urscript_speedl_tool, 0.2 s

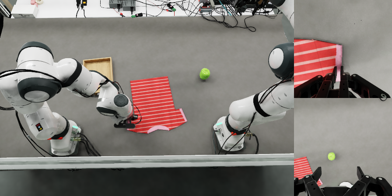R 537 728 809, 0 99 -10, 100 -1 -7, 88. L -115 1169 336, 1 100 0, -100 1 3, 14. Camera 1187, 1 92 39, 100 -1 0

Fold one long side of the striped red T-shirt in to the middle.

speedl(in_tool([0.000, 0.000, 0.000, 0.00, 0.00, 0.00]), a=5) # right
rq_move(2) # right
speedl(in_tool([0.001, 0.003, -0.016, -0.04, -0.01, 0.00]), a=5) # left
rq_move(255) # left
